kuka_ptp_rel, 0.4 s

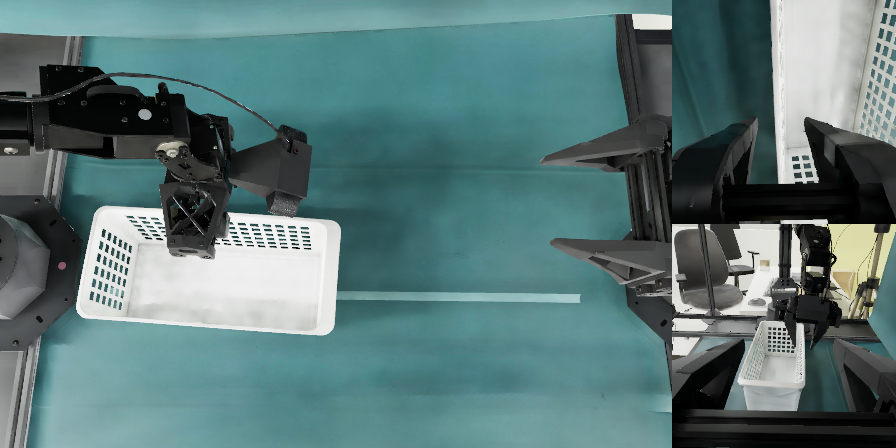R joints 0 -57 68 -3 -14 1, 4 -182 333, 0 100 6, 100 0 2, 67. L joints 11 -4 28 -4 67 17, 53 160 143, -7 0 -100, -100 7 7, 35. Camera -160 10 818, 28 1 -96, 1 -100 -1

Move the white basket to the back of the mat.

L: PTP_REL {A1 0.25, A2 4.01, A3 3.37, A4 -0.58, A5 -6.92, A6 1.03}
L: GRIP(25.5)
